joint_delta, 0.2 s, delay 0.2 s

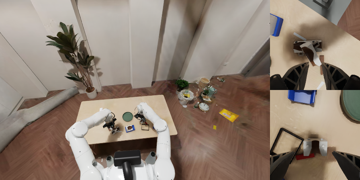R joints -5 -73 -23 -44 16 4 70, 554 -156 77, 0 0 -100, 93 37 0, 74. L joints -25 -62 55 -84 -18 -18 -51, 464 190 125, 0 0 -100, -55 84 0, 24. Camera -78 -30 1257, 68 -5 -73, -7 -100 0

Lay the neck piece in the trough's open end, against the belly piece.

R496485504523505513507501 L500500500500500500500499
